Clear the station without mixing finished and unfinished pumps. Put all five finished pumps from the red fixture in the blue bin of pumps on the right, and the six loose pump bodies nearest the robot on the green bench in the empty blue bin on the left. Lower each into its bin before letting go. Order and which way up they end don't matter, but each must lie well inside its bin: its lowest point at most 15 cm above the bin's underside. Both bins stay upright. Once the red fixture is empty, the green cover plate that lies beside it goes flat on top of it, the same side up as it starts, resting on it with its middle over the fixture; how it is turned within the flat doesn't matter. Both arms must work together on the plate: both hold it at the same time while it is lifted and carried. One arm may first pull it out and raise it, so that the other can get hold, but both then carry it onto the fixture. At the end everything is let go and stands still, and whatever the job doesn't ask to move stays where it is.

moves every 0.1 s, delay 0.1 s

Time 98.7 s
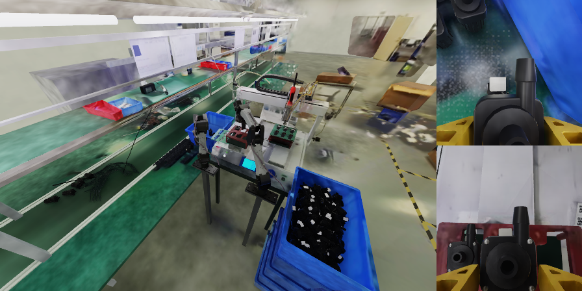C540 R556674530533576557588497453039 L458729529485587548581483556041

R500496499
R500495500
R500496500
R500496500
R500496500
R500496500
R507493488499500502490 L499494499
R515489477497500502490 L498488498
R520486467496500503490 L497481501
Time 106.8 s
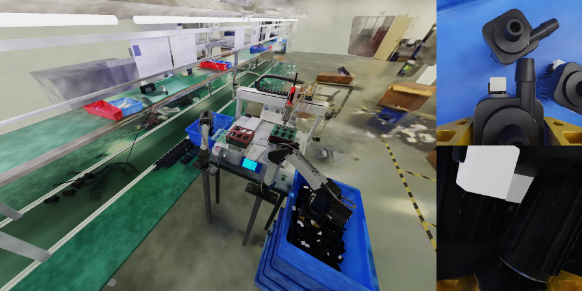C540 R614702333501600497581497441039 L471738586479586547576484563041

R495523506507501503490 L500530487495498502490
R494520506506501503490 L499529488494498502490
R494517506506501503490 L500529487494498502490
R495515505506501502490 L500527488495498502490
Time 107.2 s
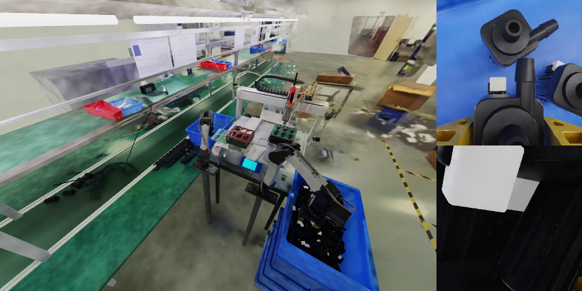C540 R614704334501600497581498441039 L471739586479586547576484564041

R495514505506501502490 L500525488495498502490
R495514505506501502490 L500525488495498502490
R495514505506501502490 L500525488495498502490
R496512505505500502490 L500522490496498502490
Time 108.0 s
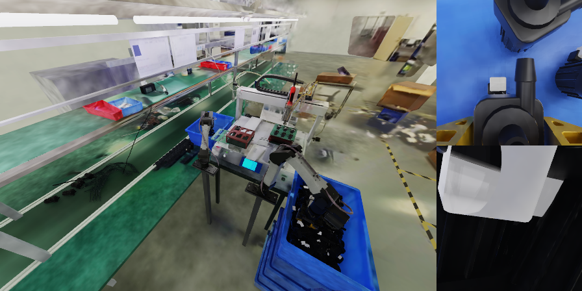C540 R613707334498600500580501440040 L471746582476588542574489566041

R501503503 L500498501
R501503503
R500503503
R500503503
R501503503
R501503503
R501503503
R501503503
R500503503
R500503503
R501503503
R500503503
R500503503
R501503503
R501503503502500500523 L500499501500501500514
R500503503502500500523 L500499501500501500512
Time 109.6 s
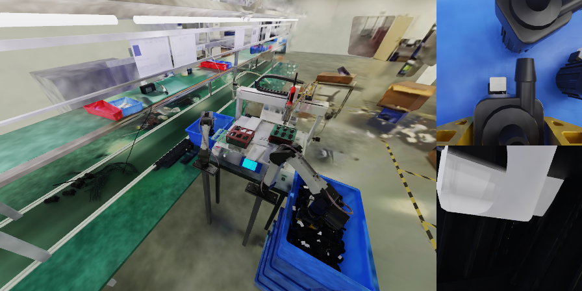C540 R613708334498600502580502440047 L471746582476588542574489566044

R501500501501500500514 L500499501500500500508
R502494497
R502494496497500499500
R502494496497500499500
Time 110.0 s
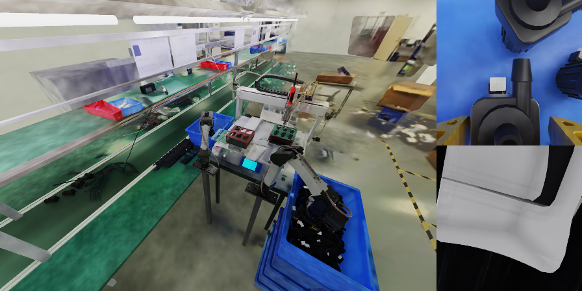C540 R612709335498600504580504440061 L471746582476588542574489566053

R502481497 L500494501
R502469498 L500490501
R503457497496500498500 L500484501
R504452498495500498500 L500477503
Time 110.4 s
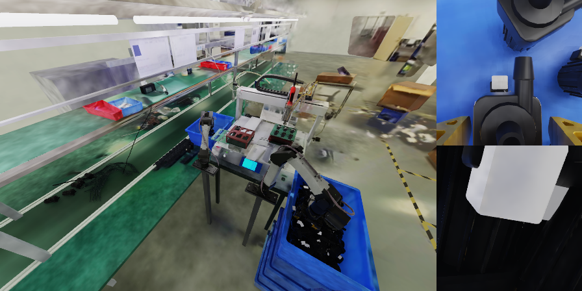C540 R612704335497600505580505440061 L471746582476588540574490566053

R504450499495500497500 L500471505503500500500
R506452504494500497500 L500464507505500500500
R507454510493499496500 L500460508506500500500
R508455514492499495500 L500461507505500500500
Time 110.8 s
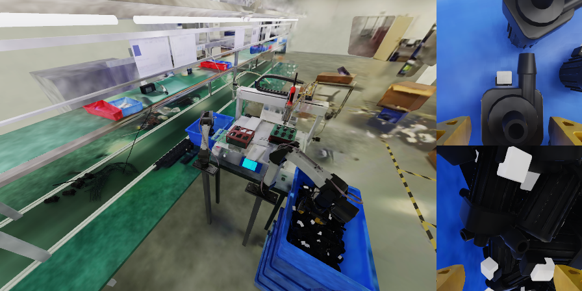C540 R614688337499600502581502442061 L471741581476589539574491566053

R509460521489499494500 L499462506504500500500
R511466528487499493500 L498464505504500500500
R509470533486499493500 L498464504505500500500
R508478535489500493491 L496464503505500500500
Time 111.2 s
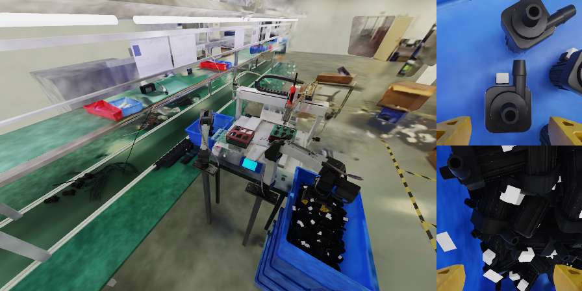C540 R619676346509599490584487447061 L471735581476589539574491566053

R509487536492501494491 L495464502504501500500
R511492536494501495500 L494466500503501500500
R515494534497502494500 L495466501503501500500
R518496532499503493500 L494465501504501500500
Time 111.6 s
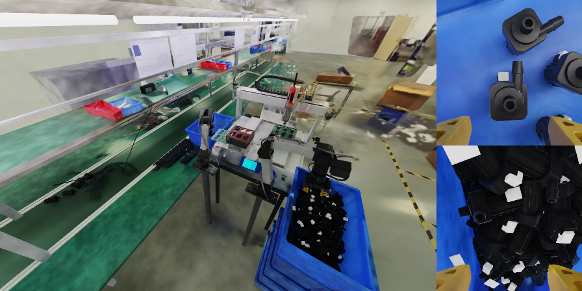C540 R624672359517597485586478454053 L471729580476589539574491566053

R520497531502504493500 L493465501504501500500
R518499534505505495500 L491465499504500500500
R516500537507505495500 L489466499504500499500
R515500538508505496500 L488466498504500499500
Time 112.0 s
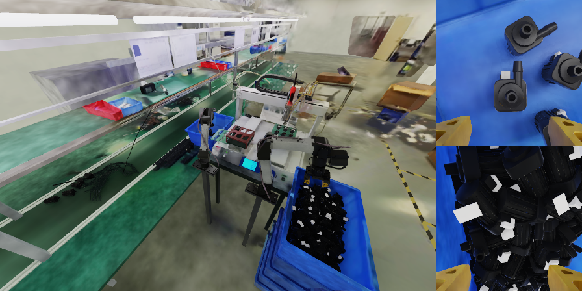C540 R631671371523597488585474454053 L470722579476589540574491566053

R510500540509505496500 L487468496503500499500
R506500542510505497500 L487469495503500499500
R503500544510505498500 L487471494503500499500
R498500545510505499500 L486474492
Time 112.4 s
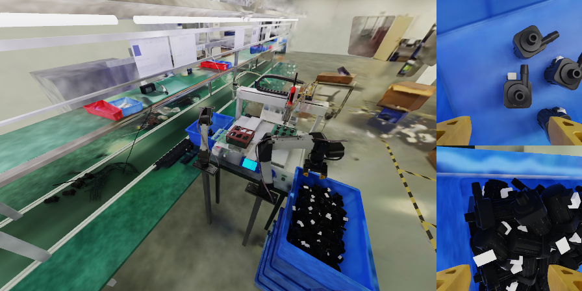C540 R634671385525597496585476453053 L467716577476588540574490567053

R494500545510505499500 L485477489
R491500544510505500500 L485482485500500500500
R488500543510505500500 L484489481499499499500
R487501543509505501500 L484493480
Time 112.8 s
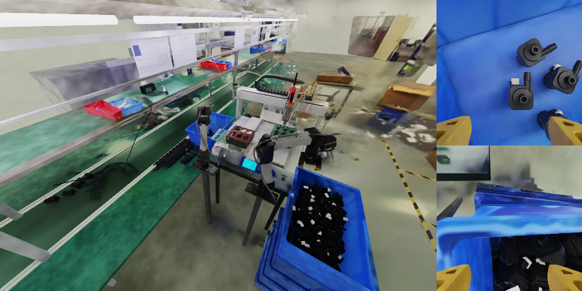C540 R633671398527596504585478452053 L464710576475587542573488567053

R487501542509505502500 L483494479498499499500
R486501541509505501500 L483494480
R485501541509505501500 L484495479499499499500
R485501541508505501500 L484496479
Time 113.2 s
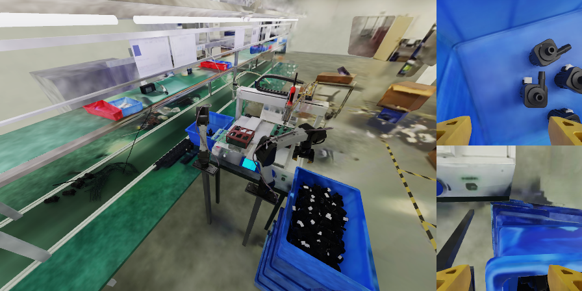C540 R629671414525596513586484452053 L459709570475588540571489569053

R484501540508505501500 L484497480499499499500
R483502539508506501500 L484497481
R482502537508506501500 L484497481499499499500
R481502536507506500500 L484496481
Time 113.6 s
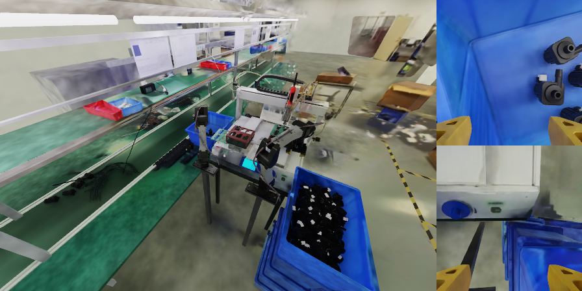C540 R623671429525595521587488452053 L455709565474589537570490571053

R480502535507505500500 L484497481500499499500
R480502534507505500500 L485497480
R481502532506506499500 L485497482500499499500
R480502532506506499500 L485497482
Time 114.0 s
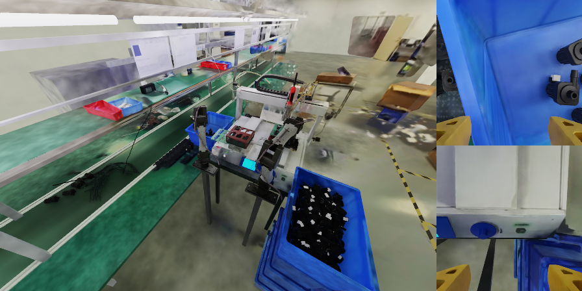C540 R616671443524592530588492453053 L450709561474590536568490573053

R481503532505506499500 L485498481499499499500
R481504531505506499500 L485499480
R481506531504506498500 L486499481500500499500
R480507531503506498500 L486499480499500498500
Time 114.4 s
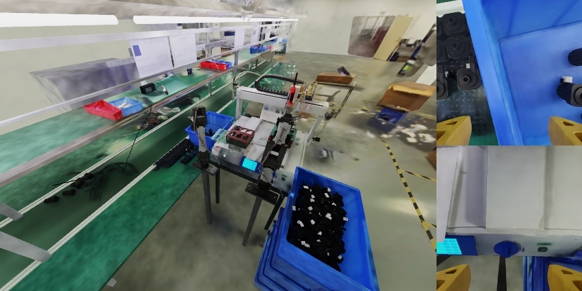C540 R607670456525589537589495454053 L446709556473590534566491575053

R480507531503506498500 L486500481500500498500
R481506531504506497500 L486501481500499499500
R481504530505505497500 L487502480
R481504530505505496500 L487503482500500499500
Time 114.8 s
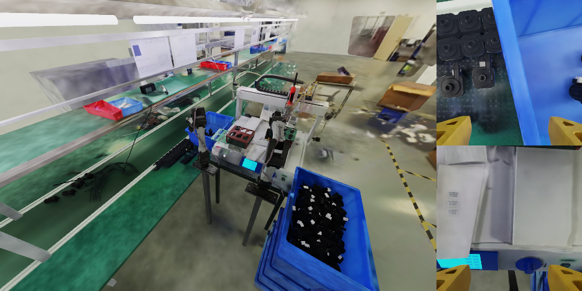C540 R598672468525587543589496455053 L441709551473591533564491576053

R480504531505505496500 L487504482500500499500
R480503532505505496500 L487505482500500499500
R481501532506505496500 L488508482499500499500
R481497534507505496500 L489509482
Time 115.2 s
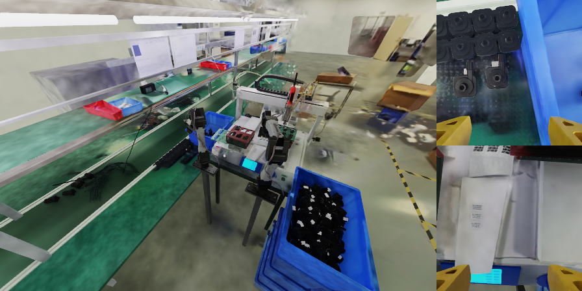C540 R590675477526585546590496456053 L437711548473591532563491577053

R481493535508505496500 L489509483500500499500
R481493536509504495500 L490510483
R480493537509504495500 L490511484500500498500
R480494536508504495500 L492512484
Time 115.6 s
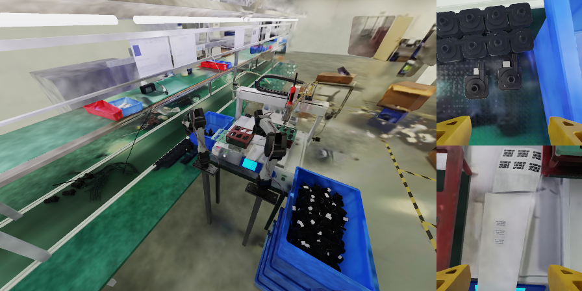C540 R580676490528581552590497457053 L433715543473591531561492579053

R480494537508504496500 L492514485
R480494537509504496500 L493516486500501499500
R480493537509503496500 L494517486
R479494536509503495500 L495518485499500499500
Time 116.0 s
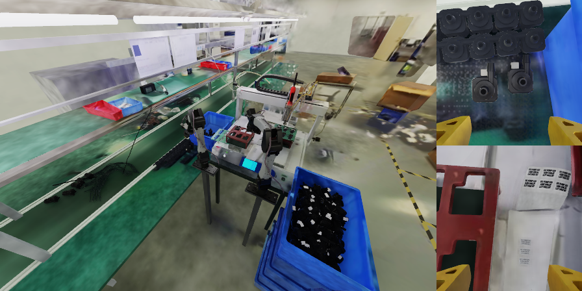C540 R573676500529577556590497457053 L431718541473591531561491579053

R478494536509503495500 L495520485
R478495536509503496500 L494522485
R478495537509503496500 L495525485497500498500
R478494537508503496500 L496528485496500497500
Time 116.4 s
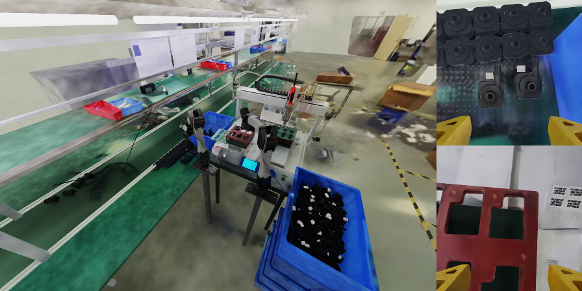C540 R563677513530572563591498459053 L428722539472590533560490579053

R478495536508502496500 L498531485496501497500
R477498536508502496500 L498533484496501497500
R477502534507503496500 L499533484496501497500
R478504532507503496500 L500532485496501497500
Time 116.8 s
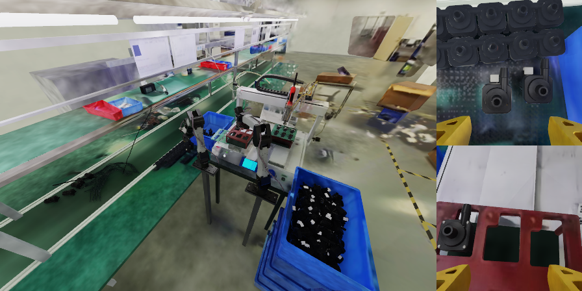C540 R554678525530568567592498461053 L426727538471590533559490580053

R485502523506503497500 L502526486496501497500
R489502518504504498500 L502524488496501497500
R491501516504504498500 L502522489497501497500
R490504515504504498500 L502523489496501497500
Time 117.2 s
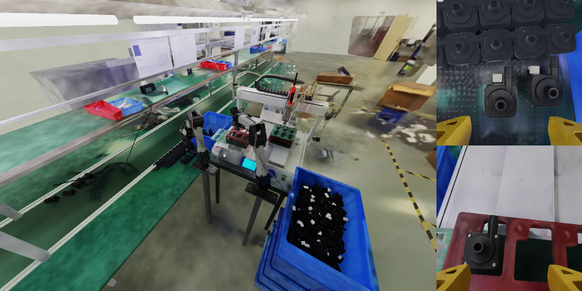C540 R548680532531565570592499461053 L426731538472590532560490580053

R491507512502503498500 L503522488496500497500
R492506510502503498500 L503520489497500497500
R494503509502503499500 L503518489497500497500
R496501507502503498500 L503518488497500497500
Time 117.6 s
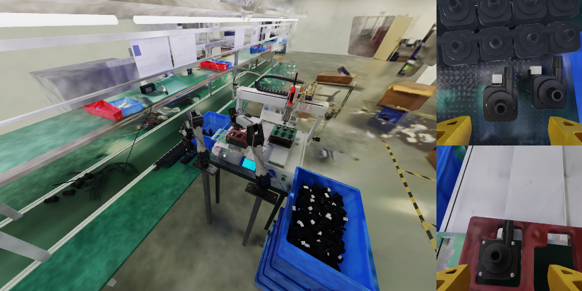C540 R545683535531565570592499461053 L426734538472591532560490580053

R496502507502503498500 L503518488497500497500
R495503507502503498500 L503519488497500497500
R495504506502503498500 L503519488497500497500
R497503504501503498500 L503517488497500497500
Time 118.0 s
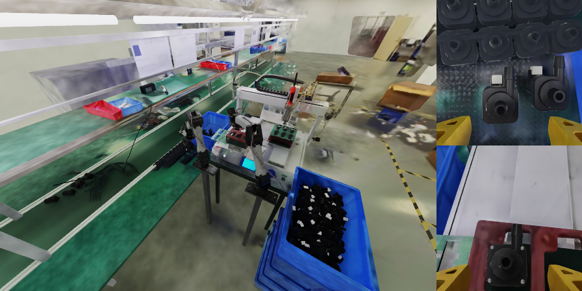C540 R544684537531564570592499461053 L426735538472590532560490580053

R499501503502503498500 L503515488496500497500
R500499502502503498500 L503514489497500497500
R500499502502503498500 L503514489497500497500
R500499502502503498500 L503514489497500497500
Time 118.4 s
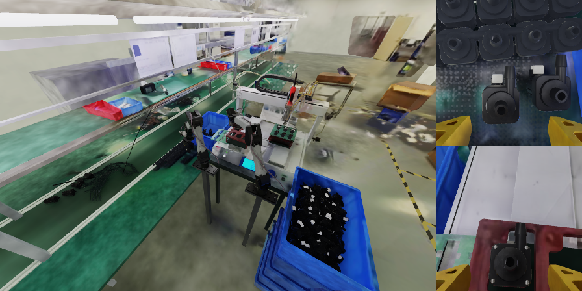C540 R543685537531564570592499461053 L426736537472591531560491580053

R500499502502503499500 L502511490497500498500
R500499502502503499500 L501506495
L500502498
hold
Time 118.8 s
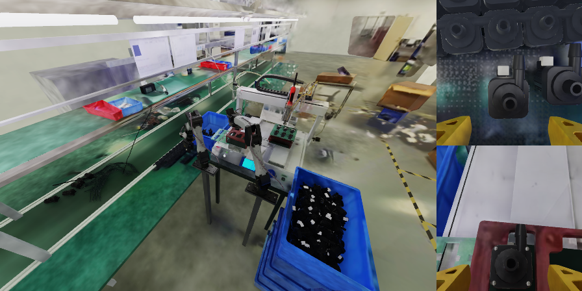C540 R543685538533563570591498459053 L427739535474592529559491580053

hold
hold
hold
hold
